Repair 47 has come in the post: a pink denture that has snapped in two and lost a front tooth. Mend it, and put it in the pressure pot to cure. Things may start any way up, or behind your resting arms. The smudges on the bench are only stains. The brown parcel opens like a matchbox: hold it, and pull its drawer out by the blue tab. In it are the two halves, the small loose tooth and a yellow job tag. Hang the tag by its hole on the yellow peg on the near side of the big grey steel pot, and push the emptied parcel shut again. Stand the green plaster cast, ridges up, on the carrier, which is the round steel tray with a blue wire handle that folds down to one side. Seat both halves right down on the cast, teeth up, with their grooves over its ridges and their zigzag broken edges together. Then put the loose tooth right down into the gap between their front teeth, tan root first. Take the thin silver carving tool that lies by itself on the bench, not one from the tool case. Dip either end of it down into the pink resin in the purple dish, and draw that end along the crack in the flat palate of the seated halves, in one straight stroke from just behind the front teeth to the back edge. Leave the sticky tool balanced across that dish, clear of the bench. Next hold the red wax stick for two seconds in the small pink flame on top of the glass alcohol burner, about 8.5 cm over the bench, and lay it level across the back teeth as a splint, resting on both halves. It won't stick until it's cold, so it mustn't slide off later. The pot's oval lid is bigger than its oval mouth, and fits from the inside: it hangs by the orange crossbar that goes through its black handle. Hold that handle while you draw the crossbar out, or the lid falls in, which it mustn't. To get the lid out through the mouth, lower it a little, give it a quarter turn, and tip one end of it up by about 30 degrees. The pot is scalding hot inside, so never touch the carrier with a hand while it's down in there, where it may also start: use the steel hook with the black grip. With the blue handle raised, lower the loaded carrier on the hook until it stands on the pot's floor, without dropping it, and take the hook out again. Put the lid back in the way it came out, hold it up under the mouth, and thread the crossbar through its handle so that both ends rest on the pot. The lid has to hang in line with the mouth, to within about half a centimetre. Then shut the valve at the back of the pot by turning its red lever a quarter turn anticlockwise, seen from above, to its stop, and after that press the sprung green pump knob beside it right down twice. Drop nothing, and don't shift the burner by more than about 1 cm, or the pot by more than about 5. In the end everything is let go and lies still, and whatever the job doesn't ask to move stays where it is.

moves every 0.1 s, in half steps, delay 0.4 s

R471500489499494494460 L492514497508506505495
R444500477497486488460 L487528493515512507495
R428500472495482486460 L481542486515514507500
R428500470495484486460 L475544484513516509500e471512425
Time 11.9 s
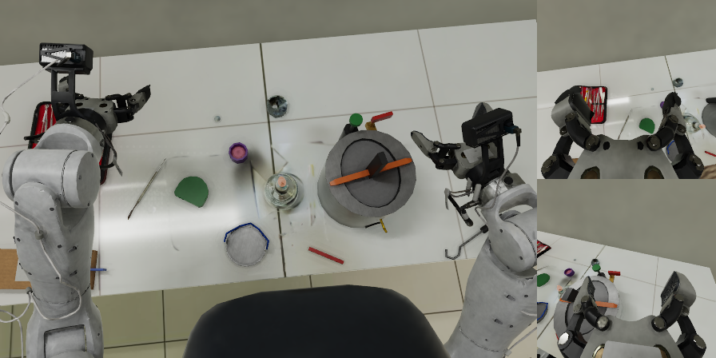C575 R575676328462523590592498539121e583706209 L429672338503556583600499497120e414689228

R426500469497484486460 L470544481513516511500e466504427
R428500470497482486467 L468542479511516511500
R428502472495482488482 L464544473505518510500
R428500472495482488493 L455544468503520512500
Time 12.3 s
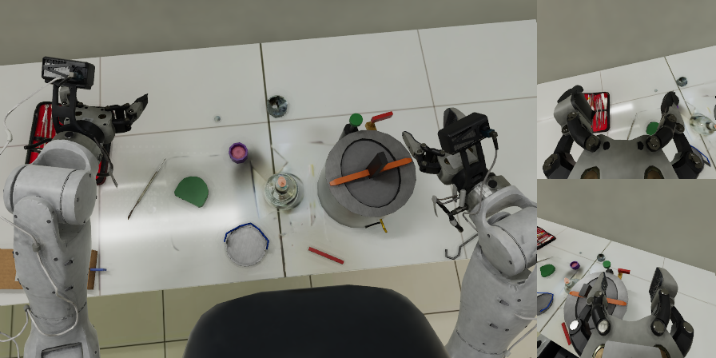C575 R565676324457528586588492547071e584706208 L427677338508547588599504488116e412692219

R428498472497484486500 L451542467501520512500
R430500470497484486500e537488517 L451542465499520512500
R426502469495482488500e544484520 L449540465497518512500
R428508470495482488500 L449538463497518514500
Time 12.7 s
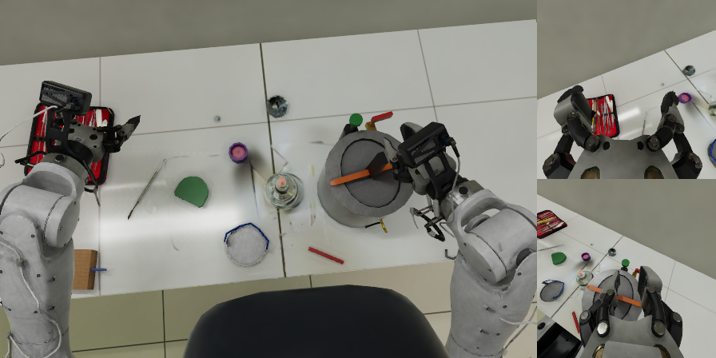C575 R551677318450536579581486557032e587705209 L422684333518541589596514475116e406691206

R429508468497482490500 L449536463497520514500
R431510468495482490500e527486531 L447536463495520514500
R432512470495482490500e535480537 L447536463495518512500
R433516468495482490500 L449534461493518511500
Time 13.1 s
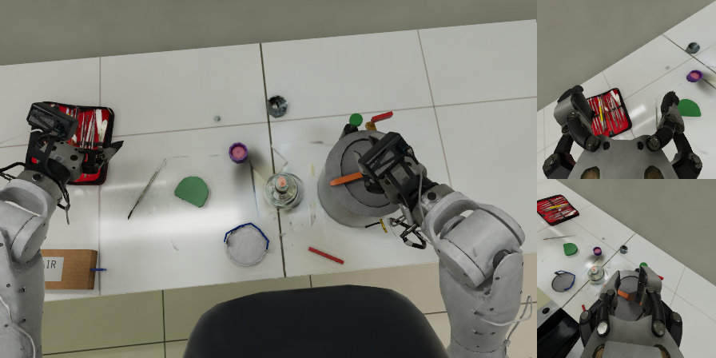C575 R537678312446543572573481566031e592703213 L413691327528543586589522460116e399687197

R433518468495482491500 L449536459493520513500e454444478
R433516468495484493500e512486541 L447532463493520513500e449434481
R434520470495484493500e516482544 L452540458489520515500
R435526468495482491500 L454538456491520513500
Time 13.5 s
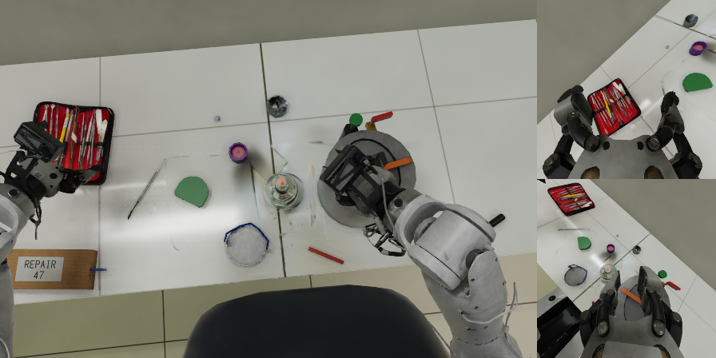C575 R524680306441550563563479575031e596701219 L404698319537548580580528447116e393681192

R436526470493484493500 L456534456491520511500e468446493
R437524468492484495500e492490539 L456530458491518511500e458426494
R435526468492484495500e498486542 L458536452487520513500
R439530468493484493500 L460540450487520511500
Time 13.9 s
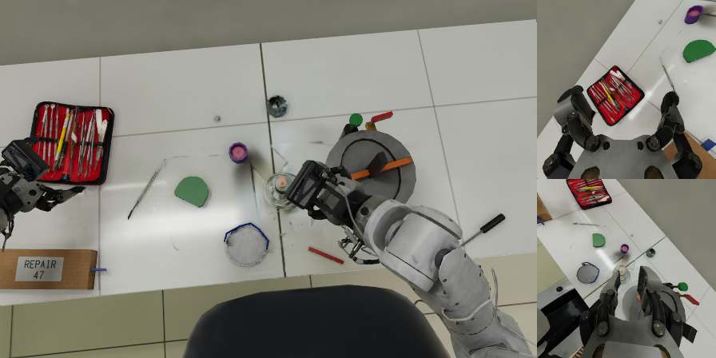C575 R511684300437555554553480582031e597699227 L395704311543555571567532434116e385671189

R437528468492484495500 L462536450487518511500
R437528468492484495500e479492536 L464534451485518511500e477436514
R437528468492484495500e484488543 L466532451485520511500e482442518
R438528470495484493500 L464530449485518511500
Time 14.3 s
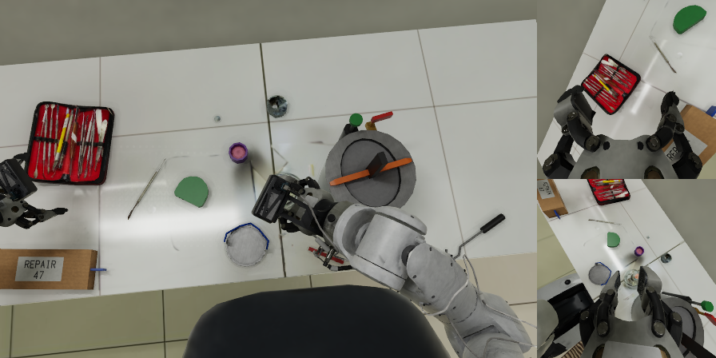C575 R498690293434560544543483589031e594698234 L388710303549562561554533423116e379659189

R437528468494484495500 L468526449485518509500
R437528468492484495500 L472526451485518509500
R439528468492484495500e471488538 L472524451485518509500
R437528468492484495500e472482544 L474522452485518509500
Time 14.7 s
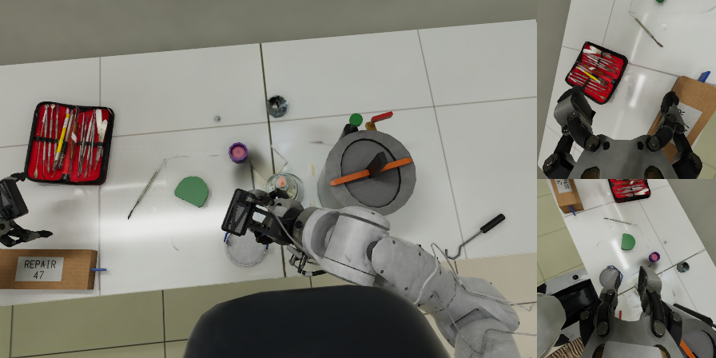C575 R486695287431565533532486594031e589697240 L381716293552571547540529413116e375648192

R440528471495484493500 L476522452483516509500
R439528468492484495500 L478522452483516509500
R437528466492484495500 L476522450485516509500
R442526471492486495500e461484531 L480520456487514507500
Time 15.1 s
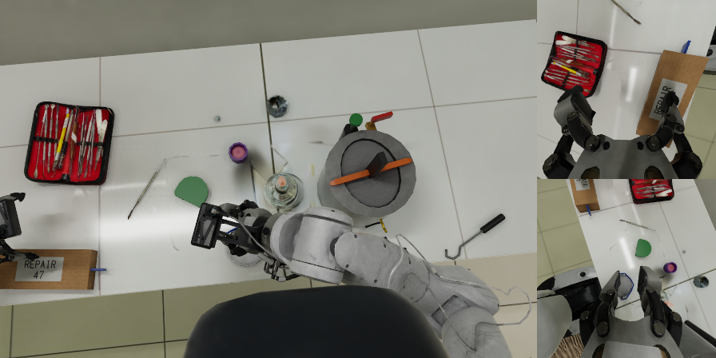C575 R473701281430568522522491597031e582696245 L376722282553579532526521406116e374645194

R462516481496490498500e481480530 L485512471490510505500
R473514490498494496500 L490510479492508503500
R471514485496492496500 L492510479494508501500
R469514483496492498500 L492512479494508501500
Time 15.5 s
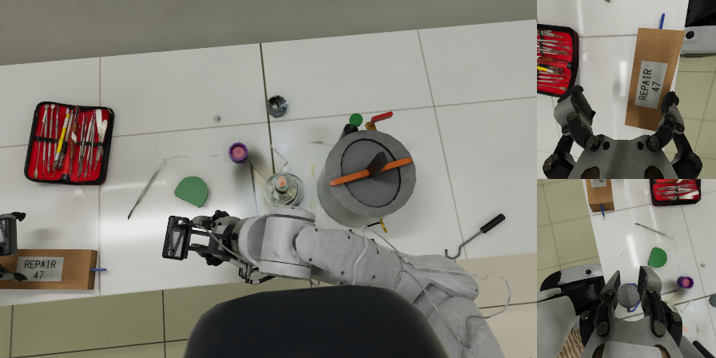C575 R461707275431571511511495599031e574695250 L372727271551585516513511401116e374643196

R477512488498494498500e488484519 L493510483494506503500
R481510488498496498500e494482522 L497508488496504502500e499492506
R486506495498496498500 L497504488496504502500
R487506493 L491504487496504504500
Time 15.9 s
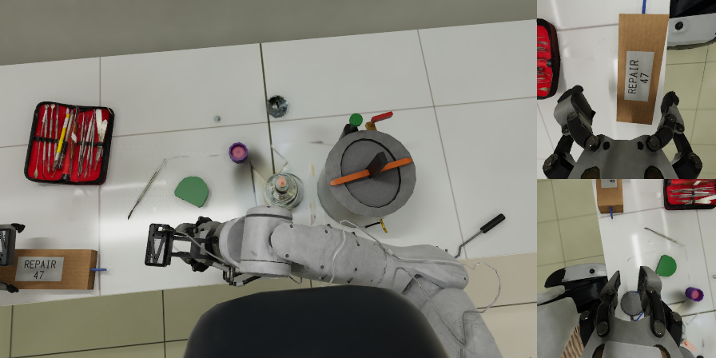C575 R455709272432573505505498600031e569693254 L369729266549587508506505400116e374643198

R487506493498496500500 L493502491
R487506491e493488513 L495504490498504502500
R487506493500496498500e495486516 L495504490496504502500
R492504497 L497502494
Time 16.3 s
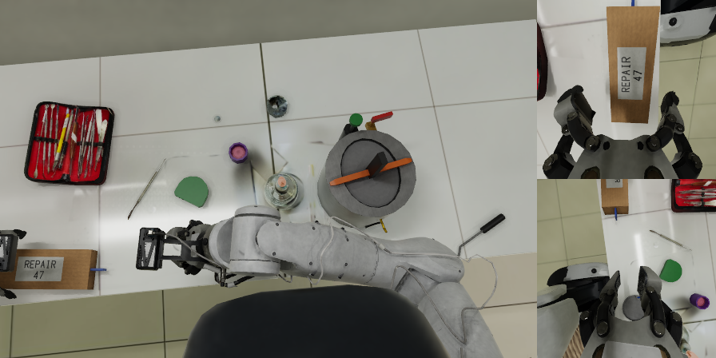C575 R451711270433574502502499600031e567690257 L368731263548588503503502400116e374643198

R496502500
hold
hold
hold
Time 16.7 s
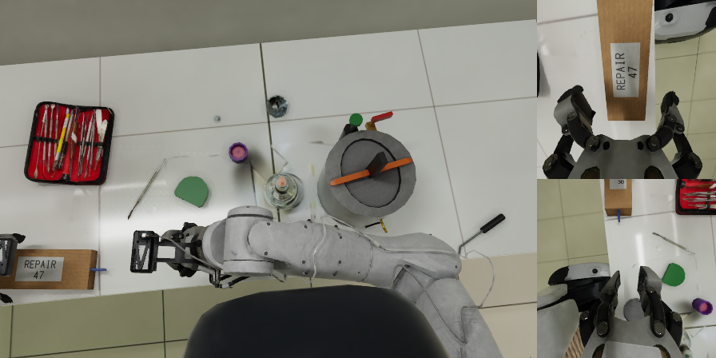C575 R449712269433574500500500600031e565689258 L367731261547588500500500400116e374643199

hold
L502518502
L502532502
L500536500
L498522498
L498518498
L498520498
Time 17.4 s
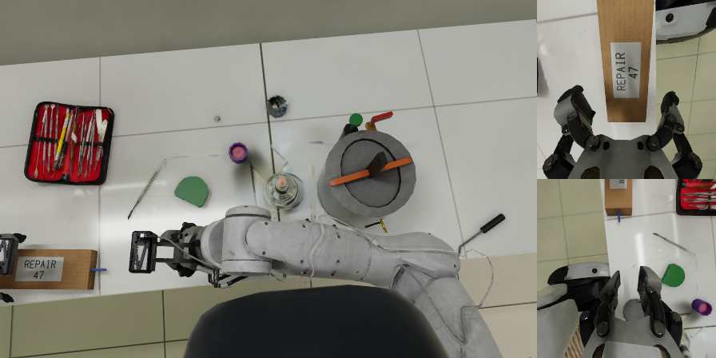C575 R449712269433575500500500600031e565689259 L367733261547588500501500400116e374644199

L498520496
L498518496e501500510
L498518496e501498512
L496514498
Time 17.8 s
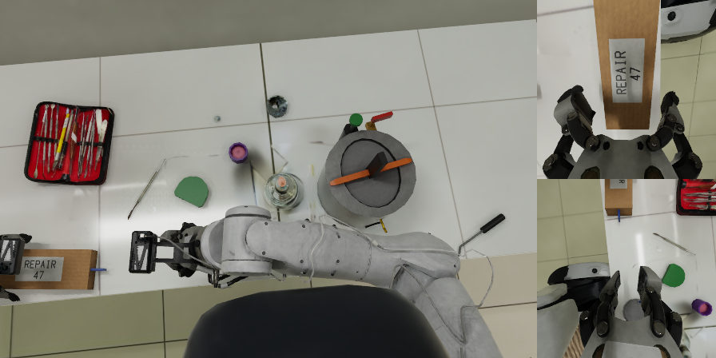C575 R449712269433575500500500600031e565689259 L367738262547588500501500400116e375647201

L496512500
L498508502500502500492
L498504500500502500492
L498500502502500500484
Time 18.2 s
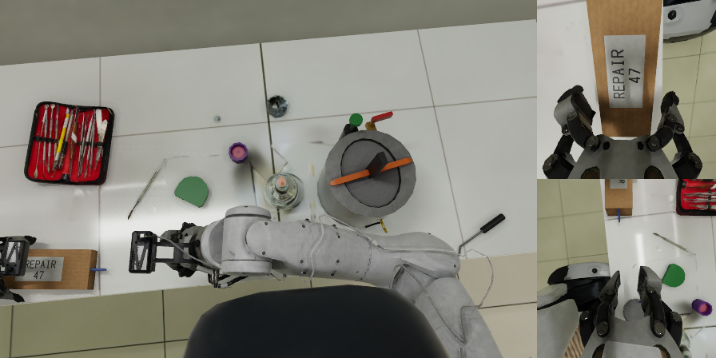C575 R449712269433575500500500600031e565689259 L368741261547588500501500400116e375648202

L498500500500500500484
L498500498500500500484
L498500500500500500484
L500500500500500500492
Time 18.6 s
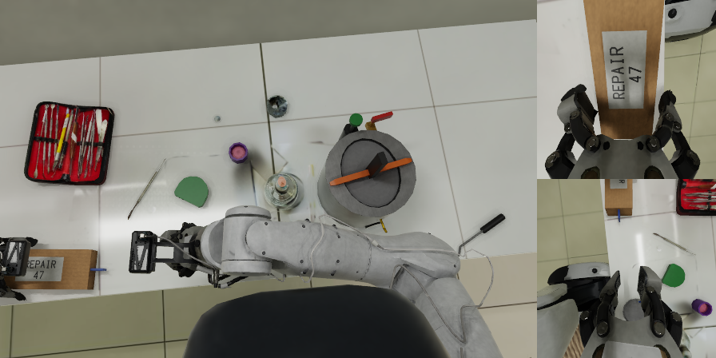C575 R449712269433575500500500600031e565689259 L367743261547588500500500400107e375649203

L500500500500500500492
L500500500500500500492
hold
hold
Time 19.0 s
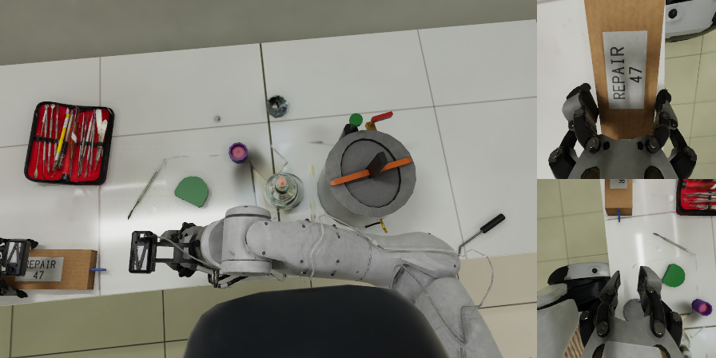C575 R449712269433575500500500600031e565689259 L367743261547588500500500400098e375649203

hold
R482524496 L524486504
R464548493 L549470508
R469546489 L546470506
R469544491 L550486506
R466542495 L555498509
R468544493 L559500509
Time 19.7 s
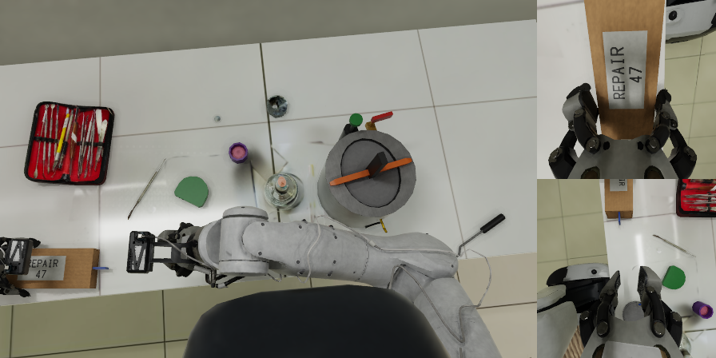C575 R446715269433574500500499600031e563689258 L370741262547588500501500400098e375648202

R482526496 L532500503
R486522497 L522504502
R484522499 L522508506
R484522497 L526510504
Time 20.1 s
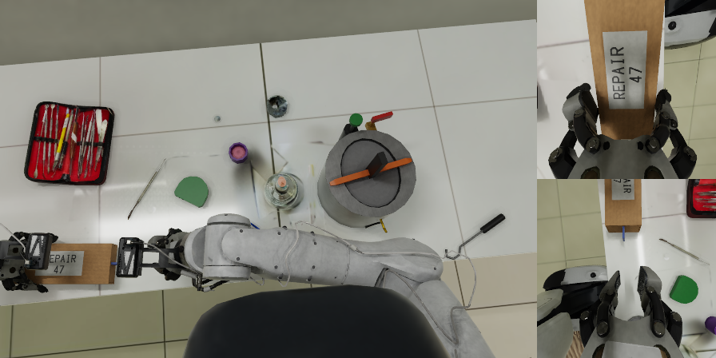C575 R440722267433574500500499600031e559690256 L380739264548588500501500400098e374644199

R486518497 L524508504
R490514497 L520506504
R492514497 L516506503
R492512499 L516506503
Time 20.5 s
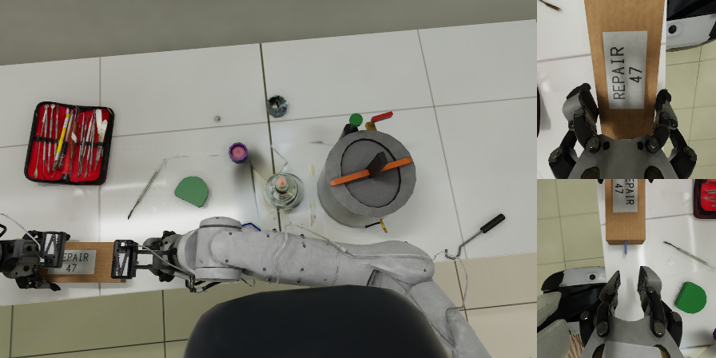C575 R436728267433574500500500600031e555691255 L386740265547588500500500400098e374643200

R492512499 L516506503
R492512497 L516504503
R494510497 L512502503
R498504498 L506500501
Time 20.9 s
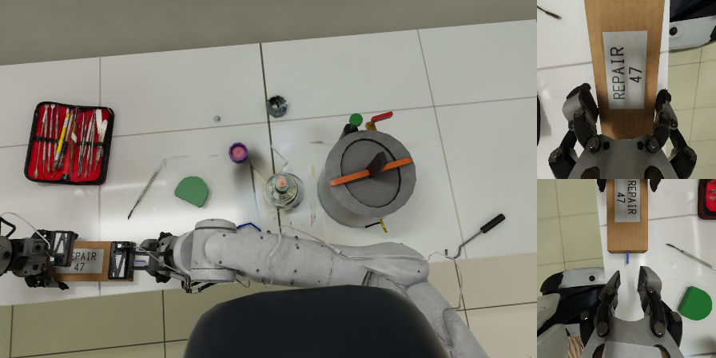C575 R434730266433574500500500600031e553691254 L390742266547588500500500400098e374644200

hold
hold
hold
R496516500
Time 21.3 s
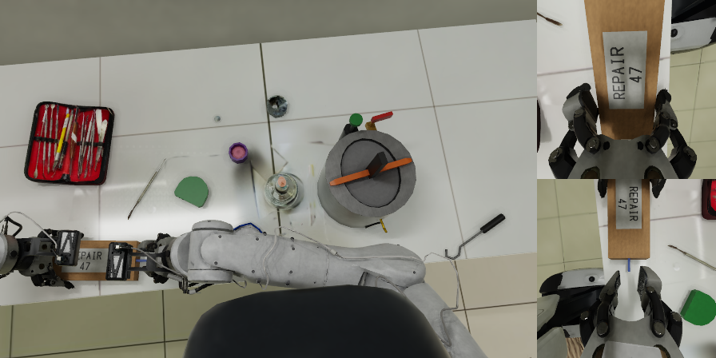C575 R432732266433574500500500600031e552691254 L392743266547588500500500400098e374644201

R490530499
R490534499
R496520500
R496516500
R494516499
R496518498
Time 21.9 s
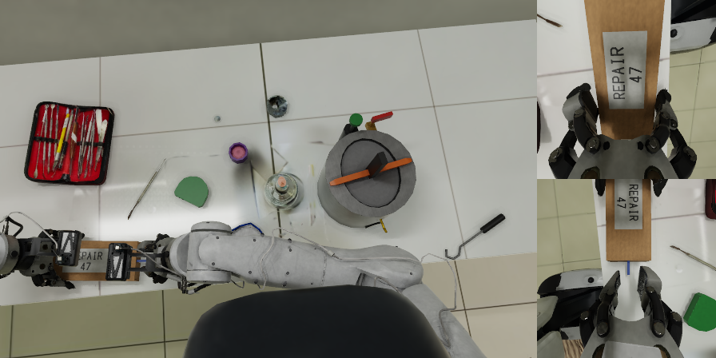C575 R431736266433574500500500600031e551691253 L392743266548588500500500400098e374644201

R496516498
R496516500
R494516499
R496514500
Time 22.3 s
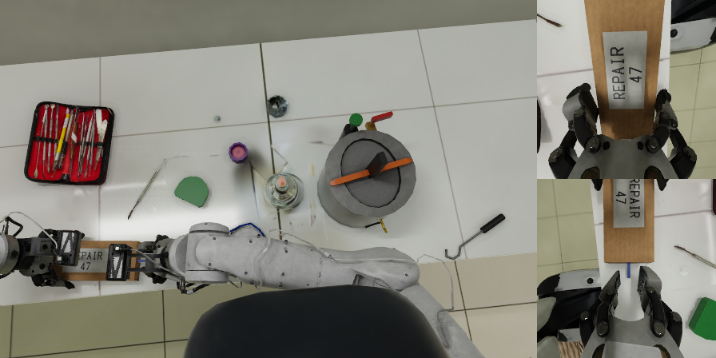C575 R430739266433574500500500600031e550692252 L392743266548588500500500400098e374644201

R498508498498500500469
R500502500498500500469
R500500500500500500482
hold
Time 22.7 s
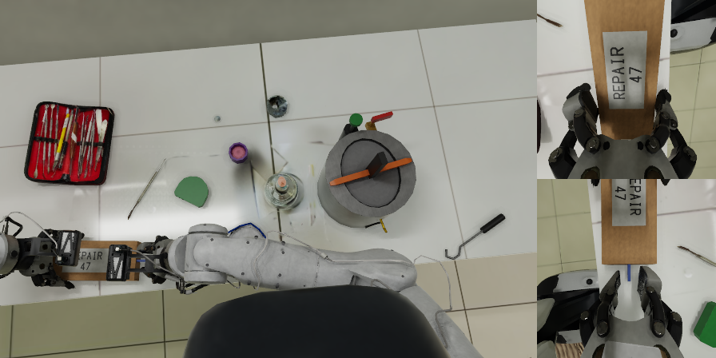C575 R429741266433574500500500600031e549692252 L392743266548588500500500400098e374644200

hold
hold
hold
hold
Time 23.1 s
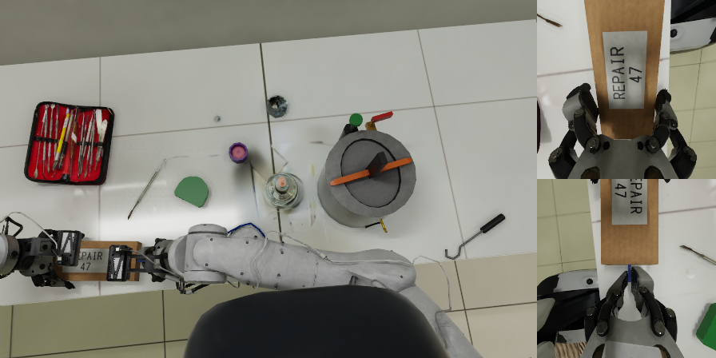C575 R429742266433575500500500600005e549692252 L392743266548588500500500400098e374644201

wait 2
R528500500 L476500500
R554498499 L452500502
R572502500 L434504500
R572502500 L434504500
R544502502 L458502500
R538502501 L464502501
R542502500 L462502501
R546504500 L458504500
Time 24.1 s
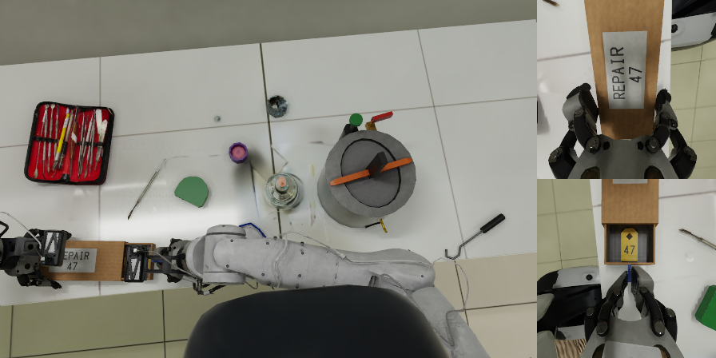C575 R439742266433574500499499600005e558694252 L384742266548588500499500400098e374645202

R528502500 L474502502
R522502500e519506488 L480502500
R522502500e519508488 L478502500e501494514
R524502498 L478502500e501494516
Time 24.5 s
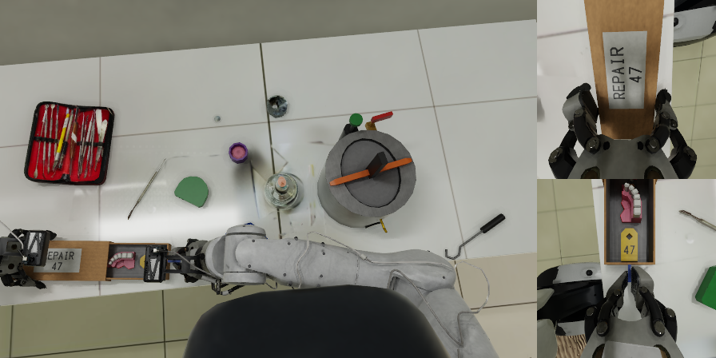C575 R447742266433574500500499600005e567695252 L376742266548588500500500400097e375646204

R520500500 L480500500
R518502500 L482502500
R516502499 L484502501
R516502499 L484502501
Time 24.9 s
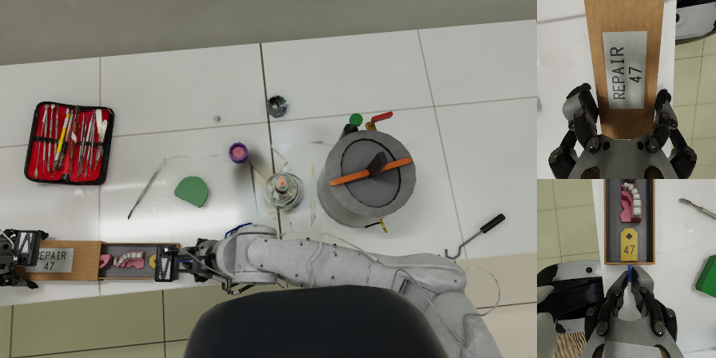C575 R452742266433574500500500600005e571695250 L372743266548588500500500400097e375647207

R516502499 L484502499
R510502499 L490502499
R504502498 L496502500
hold
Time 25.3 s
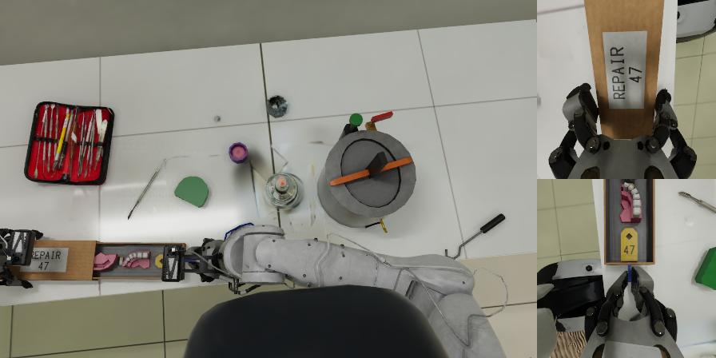C575 R455742266433574500500499600005e574695250 L369742266548588500500500400097e376647209

hold
R502500498498500500521 L498502500500498500519
R502500498498500500521 L498502500500498500519
R500500502500500500516 L498500498500500500514
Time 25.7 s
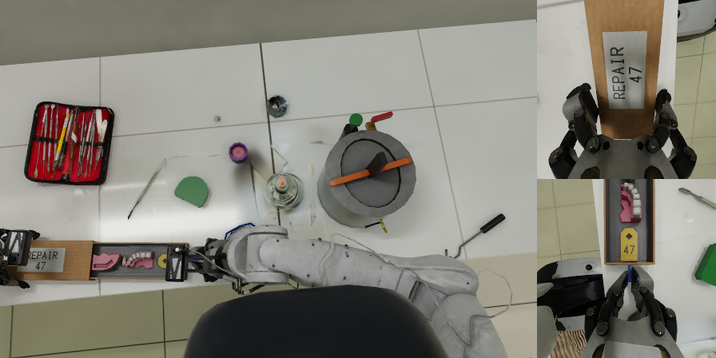C575 R456742266433574500500499600005e576695250 L368742266548588500500500400097e376647209

L500502498
R500500504
R500500504
R500500504
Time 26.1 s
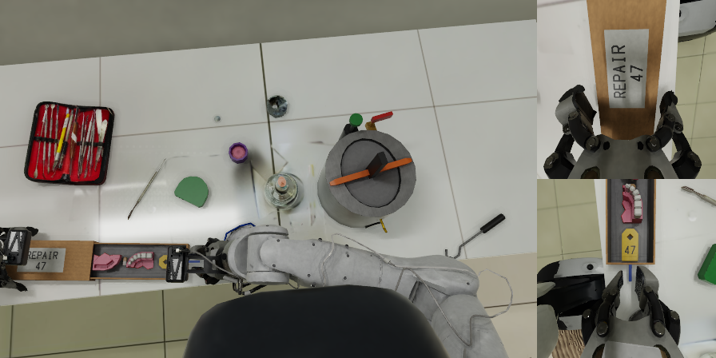C575 R457742265433575499499501600023e576695249 L368742266548588501501500400114e376647209

R500474504 L500472498
R498446504 L500442498
R480448504501500490500 L521438516
R464468503502500478500 L544452530500502502500
R464480501502500482500 L544470528
R468492499501500484500 L544482530502504500500
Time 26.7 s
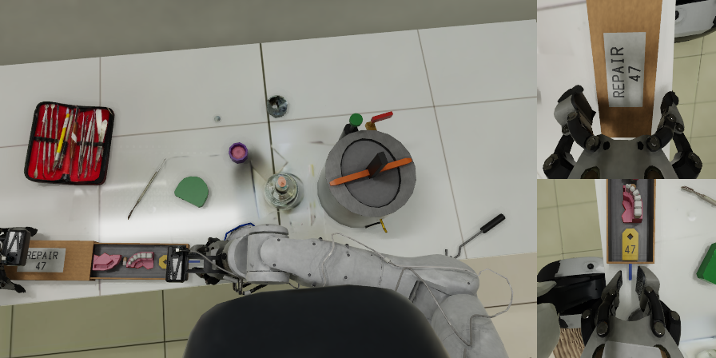C575 R457740265434575499499501600024e575695250 L368739266548588500500500400115e375646208

R470504501500500480500 L553492533500504502500
R464502499500498478500 L563494536498506502500
R478500500501500486500 L540494524498506502500
R478500500501500486514 L538494525500506504500
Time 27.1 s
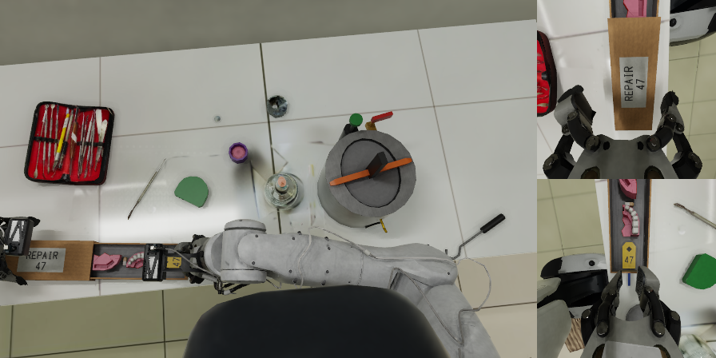C575 R452734266443582500500500600024e564692254 L374731271547588500500500400115e374641207

R474504500500500480514e440458523 L549496531
R462500499500500478509e426446523 L567494538498506502500
R479500506503500486500 L540496522498506502500
R494500503 L538498521500506504464
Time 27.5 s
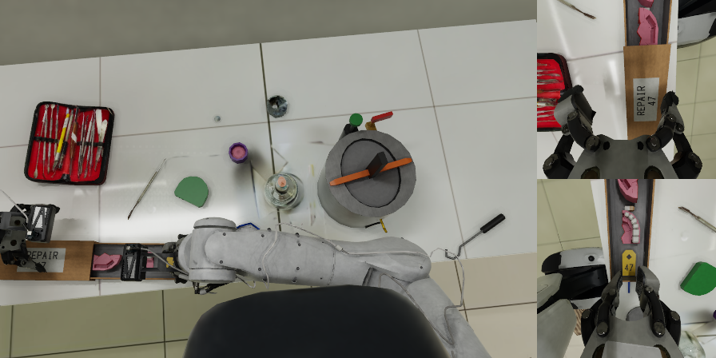C575 R446734266454589500500500600027e552688257 L384730277546589498498499400115e375635212

R502502502 L550500527500504504464
Re502476522 L571498534500508504475
Re502470526 L542498520500506504493
R505502509 L543500518500508504500
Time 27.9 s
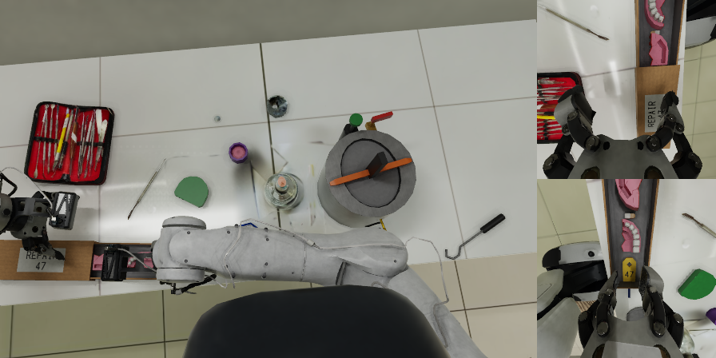C575 R441734266463593499500501600038e542682260 L393730283545589497496499400110e377631219

R504502504 L552504523499508506500e520480542
L574502531499512506500e529476555
Re501480514 L541500516499508506500
Re500476518 L541502514501508506500
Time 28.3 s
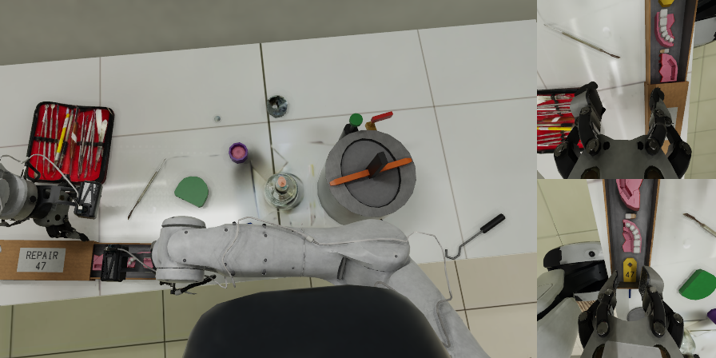C575 R441734265464593499500501600038e542678263 L403729288542591496493499400080e379629225

R503502506 L553508519503510510500
R502502504 L576506527503514510500e541476556
L549502514501510506500e536470545
L539504512501512510500
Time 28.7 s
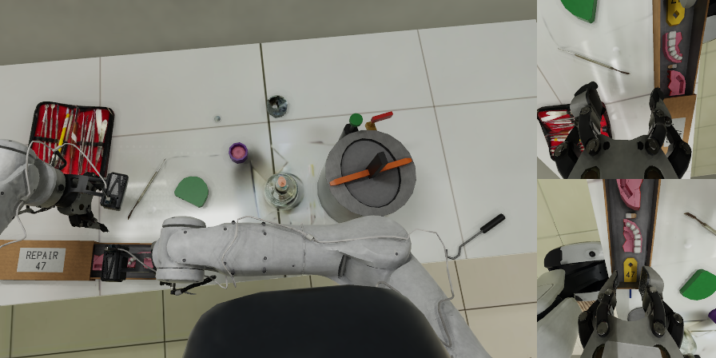C575 R441734265464593499500501600038e542677264 L413730293538592494487499401080e383626233

Re499482512 L551510517503512512500
Re499478514 L574508521505516512500
R504500504 L547506510501510506500e541480538
L547508508501512508500e549478540
